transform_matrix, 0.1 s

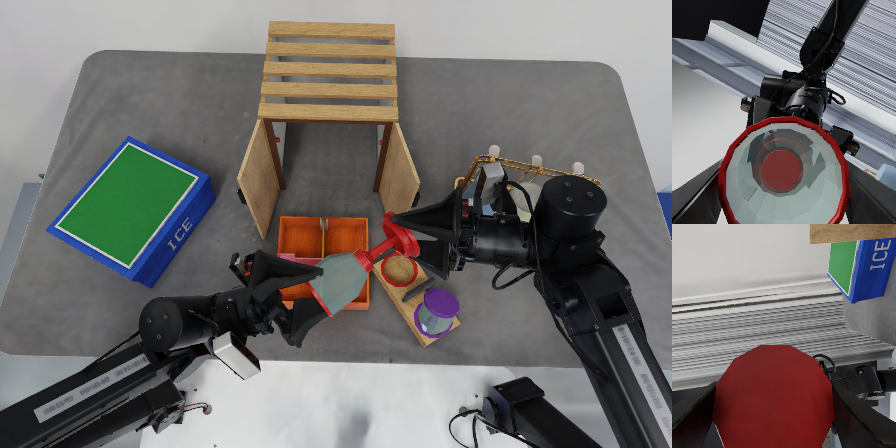R 205 -81 359, 14 98 -15, -11 -14 -98, 66. L 136 14 346, 14 -92 36, -37 -39 -85, 62. Camera 1 1 855, 40 0 -92, 2 -100 1
right matrix: 0.985 -0.105 0.137 0.205 -0.151 -0.138 0.979 -0.081 -0.084 -0.985 -0.152 0.359; gripper: 0.066
left matrix: -0.919 -0.367 0.144 0.136 0.010 -0.386 -0.922 0.014 0.394 -0.846 0.358 0.346; gripper: 0.062

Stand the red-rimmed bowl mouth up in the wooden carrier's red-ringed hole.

right matrix: 0.987 -0.081 0.140 0.205 -0.150 -0.129 0.980 -0.080 -0.061 -0.988 -0.140 0.360; gripper: 0.040
left matrix: -0.862 -0.473 0.182 0.138 0.055 -0.445 -0.894 0.015 0.504 -0.760 0.410 0.347; gripper: 0.040
